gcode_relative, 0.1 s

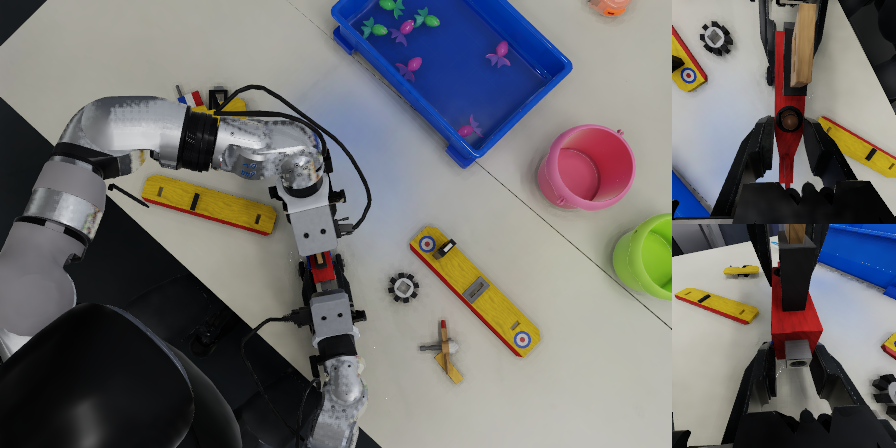R 214 -28 41, 55 74 -39, 80 -60 0, 34. L 255 24 81, -22 -32 -92, -81 59 -1, 28. Camera 192 -68 905, 10 8 -99, 65 -76 0

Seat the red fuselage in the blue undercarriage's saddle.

T1 G91 G1 X0.0 Y0.0 Z0.0 A0.0 B0.0 C0.0 S0.0
T2 G91 G1 X0.0 Y0.0 Z0.0 A0.0 B0.0 C0.0 S0.0
